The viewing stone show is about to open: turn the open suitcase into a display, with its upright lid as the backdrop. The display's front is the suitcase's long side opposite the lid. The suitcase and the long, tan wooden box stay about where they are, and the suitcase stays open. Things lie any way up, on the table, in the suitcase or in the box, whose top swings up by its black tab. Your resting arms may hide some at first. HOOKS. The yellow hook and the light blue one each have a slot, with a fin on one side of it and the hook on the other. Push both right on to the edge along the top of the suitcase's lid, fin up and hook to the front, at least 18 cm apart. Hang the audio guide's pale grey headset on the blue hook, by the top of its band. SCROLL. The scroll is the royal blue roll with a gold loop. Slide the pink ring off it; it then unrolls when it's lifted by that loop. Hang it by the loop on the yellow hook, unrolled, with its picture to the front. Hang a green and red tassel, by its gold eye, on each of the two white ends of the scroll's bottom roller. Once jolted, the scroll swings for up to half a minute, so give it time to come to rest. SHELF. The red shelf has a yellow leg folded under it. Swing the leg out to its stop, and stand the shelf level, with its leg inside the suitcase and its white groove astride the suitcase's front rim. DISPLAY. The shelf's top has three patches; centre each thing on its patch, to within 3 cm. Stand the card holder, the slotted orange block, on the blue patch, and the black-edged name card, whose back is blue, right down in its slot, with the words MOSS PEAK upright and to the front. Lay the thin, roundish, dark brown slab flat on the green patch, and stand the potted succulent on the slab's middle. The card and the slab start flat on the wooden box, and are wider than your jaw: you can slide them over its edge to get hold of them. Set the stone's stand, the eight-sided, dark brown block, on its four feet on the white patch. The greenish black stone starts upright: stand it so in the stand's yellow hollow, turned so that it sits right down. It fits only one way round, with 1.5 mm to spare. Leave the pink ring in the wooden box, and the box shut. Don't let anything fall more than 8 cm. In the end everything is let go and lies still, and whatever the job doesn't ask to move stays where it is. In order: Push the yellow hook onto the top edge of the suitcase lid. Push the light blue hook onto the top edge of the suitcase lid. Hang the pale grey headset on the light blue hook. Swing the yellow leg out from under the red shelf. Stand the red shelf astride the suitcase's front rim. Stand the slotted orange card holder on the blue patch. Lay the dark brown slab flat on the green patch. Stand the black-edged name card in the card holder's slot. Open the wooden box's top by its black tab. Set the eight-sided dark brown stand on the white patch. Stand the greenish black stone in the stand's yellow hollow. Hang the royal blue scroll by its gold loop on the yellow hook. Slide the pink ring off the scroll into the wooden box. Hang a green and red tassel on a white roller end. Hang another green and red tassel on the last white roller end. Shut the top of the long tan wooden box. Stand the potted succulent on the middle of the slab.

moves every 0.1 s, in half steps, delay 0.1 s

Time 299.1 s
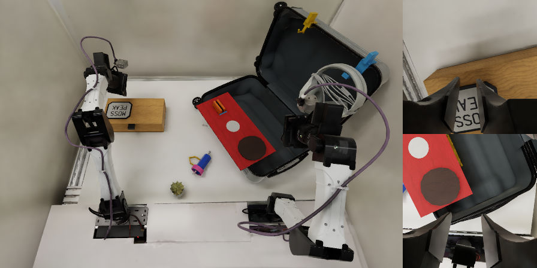C559 R578661346496572570600500505045 L404707433511583555598500480024

L506504499
L510508501
L512508500
L513514502
L515520503
L515516506
L513514507
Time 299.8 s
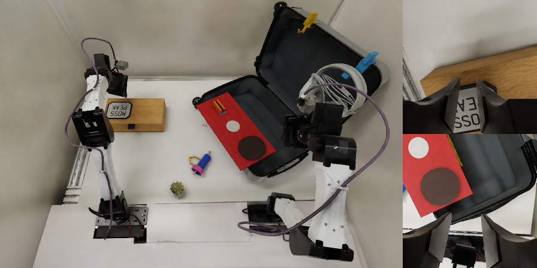C559 R578661346496572570600500505045 L405710431512584553598498481024

L509510508
L509508508
L508504509506502503500
L509502511506502503500
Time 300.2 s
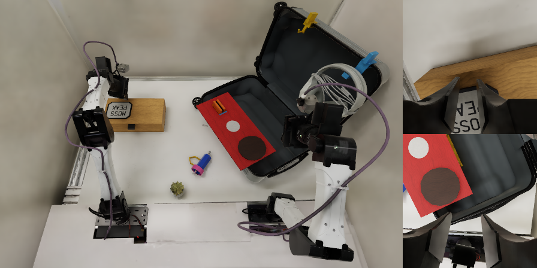C559 R578661346496572570600500505045 L405713431512584552598498481024

L508500509506502503500
L508502509506502503500
L508506509506502503500
L509504508506502503500
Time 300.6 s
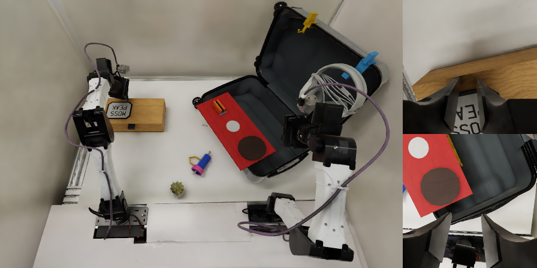C559 R578661346496572570600500505045 L405715432512584553598498481024

L500500500500500500500
L500500500
hold
L505500502
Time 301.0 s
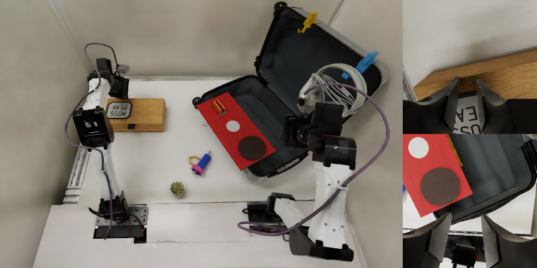C559 R578661346496572570600500505045 L405715432512584554598498481024

L501500497500500500500
L497502490
L497504479
L495504466503500501500
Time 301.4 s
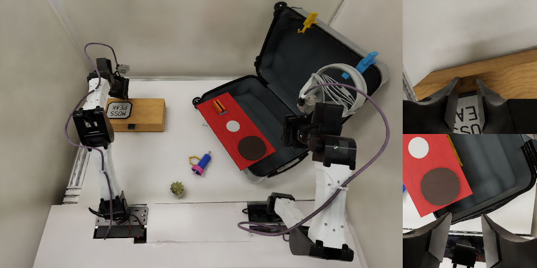C559 R578661346496572570600500505045 L404715432512583554598498481024

L494504453
L494506441
L493506451
L495506455495502503500
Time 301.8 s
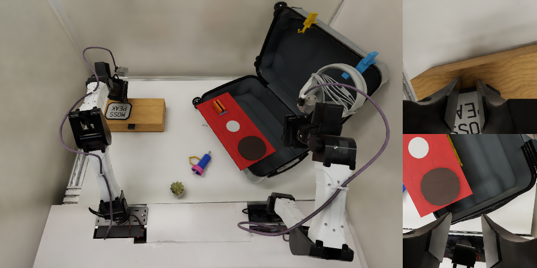C559 R578661346496572570600500505045 L404715427512581557598499481024

L494506457496502505500
L496506452496502505500
L495506455493502504500
L493506460493502504500
